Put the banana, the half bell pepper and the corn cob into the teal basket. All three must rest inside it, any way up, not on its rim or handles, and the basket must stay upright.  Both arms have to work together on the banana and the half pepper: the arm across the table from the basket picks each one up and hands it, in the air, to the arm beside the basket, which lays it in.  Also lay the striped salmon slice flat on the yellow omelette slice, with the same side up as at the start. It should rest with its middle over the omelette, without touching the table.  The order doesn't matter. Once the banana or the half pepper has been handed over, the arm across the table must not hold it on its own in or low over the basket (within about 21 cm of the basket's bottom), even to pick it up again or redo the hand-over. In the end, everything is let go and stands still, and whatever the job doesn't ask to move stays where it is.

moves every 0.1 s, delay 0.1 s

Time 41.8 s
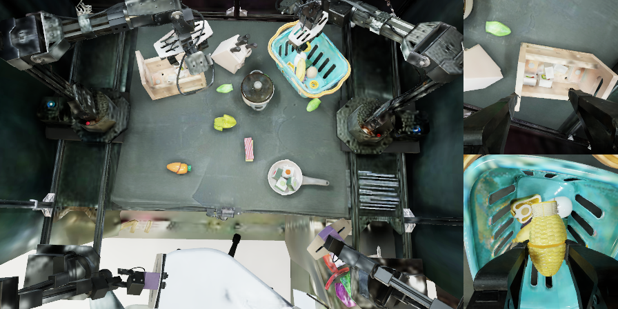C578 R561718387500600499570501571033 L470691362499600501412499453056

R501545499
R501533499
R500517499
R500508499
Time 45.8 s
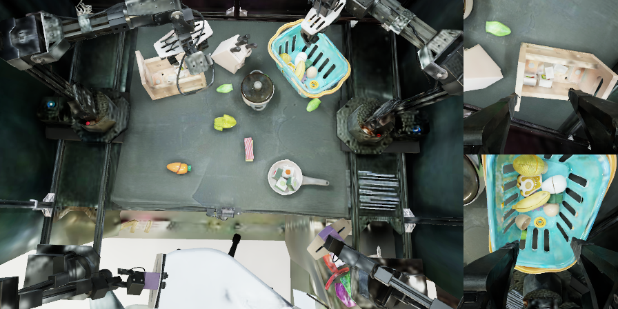C578 R565695382500600500569500572057 L470691362499600501412499453056

done
